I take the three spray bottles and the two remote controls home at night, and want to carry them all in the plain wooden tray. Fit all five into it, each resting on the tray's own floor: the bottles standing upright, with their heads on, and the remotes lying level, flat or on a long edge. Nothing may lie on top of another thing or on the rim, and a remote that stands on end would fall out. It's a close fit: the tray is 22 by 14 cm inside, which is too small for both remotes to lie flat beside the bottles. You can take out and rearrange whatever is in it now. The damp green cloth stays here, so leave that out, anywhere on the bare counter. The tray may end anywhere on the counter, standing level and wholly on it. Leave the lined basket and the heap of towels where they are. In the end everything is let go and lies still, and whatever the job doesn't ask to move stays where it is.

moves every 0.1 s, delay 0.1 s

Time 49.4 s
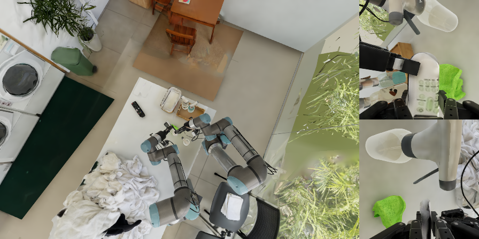C582 R494851276431568475448429453018 L486853285553571547447571453059

L475467478500500500508
L464452467
L456441460
L453436456
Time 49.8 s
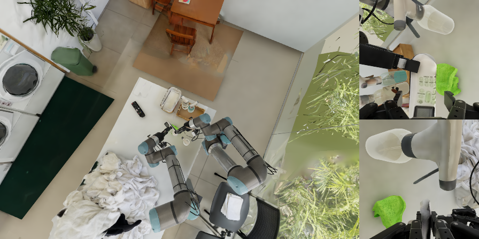C582 R494851276431568475448429453018 L481846281553571547447571453073

L463450466
L463449465
L474464475
L482475483
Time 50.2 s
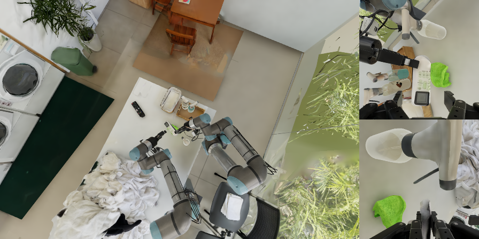C582 R494851276431568475448429453018 L471833272553571547447571453073

L489485490
L494492495
L497497498
hold
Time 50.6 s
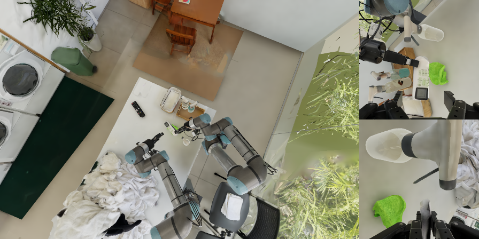C582 R494851276431568475448429453018 L467828268553571547447571453073

L501502501
L502503502
L502503502
L502503502
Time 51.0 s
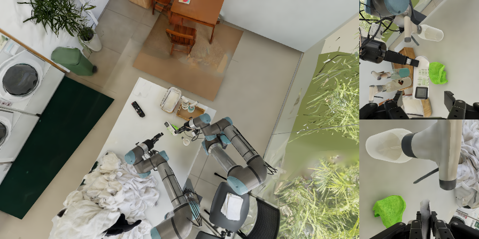C582 R494851276431568475448429453018 L466827268553570547447571453073

L502503501
L502504500
L501503499
L501502499
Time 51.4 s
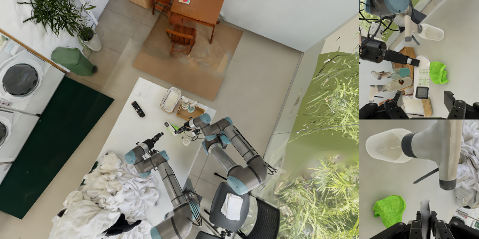C582 R494851276431568475448429453018 L467828269553570548447571454073

hold
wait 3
R502502503501500499490
R506505512506498497490
R514510525512496494490
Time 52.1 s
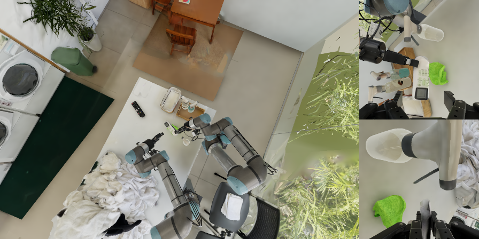C582 R494851277431568475448429452018 L467828269553571547447571453073

R524514540519492490490
R535517553525489485490
R546518562529485481490
R556516568531482478490
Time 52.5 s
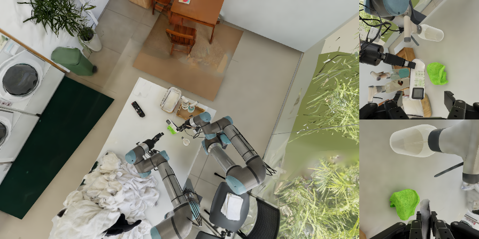C582 R499854285438576481446441441018 L467828269553571547447571453073

R563513569530479475490
R567509566527478474490
R566504558523479475490
R559501548518482478490
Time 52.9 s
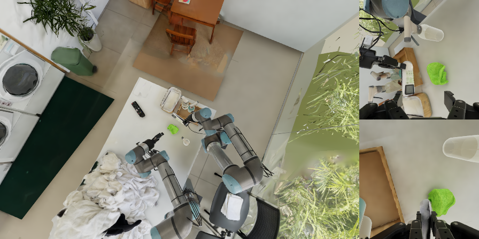C582 R513858300456590494448469420018 L467828269553571547447571453073

R546499536513486483490
R531498523508491489490
R518498514505494493490
R509498507502497496490
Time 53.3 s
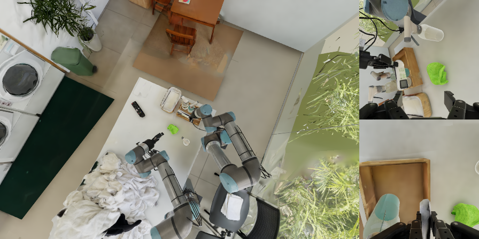C582 R525858310471596500455487412018 L467828268553571547447571453073

R504499504
R502499502
hold
hold
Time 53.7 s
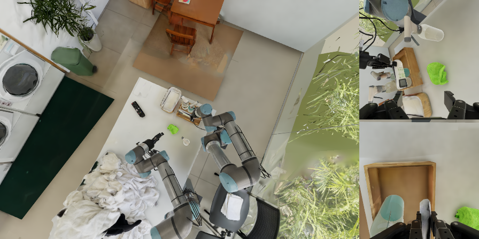C582 R527858311474596501456489411018 L467828269553571547447571453073

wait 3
R501506500
R502511500
R502517500
R502522499
R502524499
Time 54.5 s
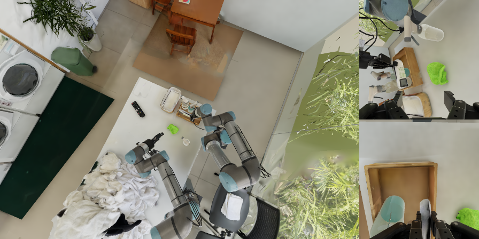C582 R527860311474597501457489410018 L467828269553570547447571453073

R501525499
R501526499
R500522499
R500522499
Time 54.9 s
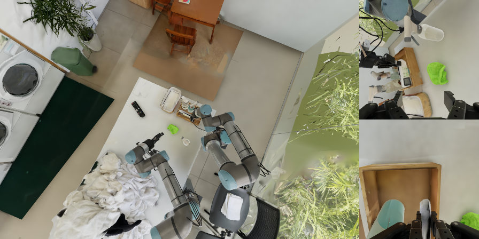C582 R528866311474597501457489410018 L467828269553570547447571453073

R500522499
R500523499
R500525499
R500525499
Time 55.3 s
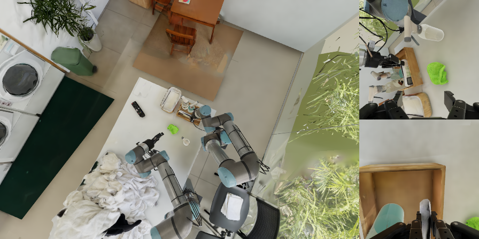C582 R528871311474597501457489410018 L467828269553570547447571453073

R500522499
R500517499
R500513499
R500510499
